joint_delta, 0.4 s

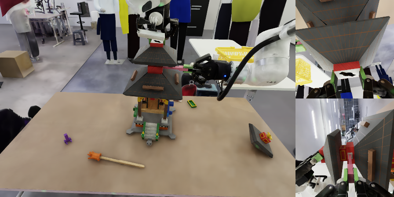R joints -1 -1 3 -132 97 96 -40, 513 -128 302, 10 100 1, 0 1 -100, 13. L joints -57 1 12 -91 20 117 138, 529 -5 404, 50 -6 -86, 11 99 0, 49. Camera -101 18 577, 82 1 -57, 3 -100 2

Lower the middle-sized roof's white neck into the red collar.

R505502505502508509499487 L500500500500499499500460
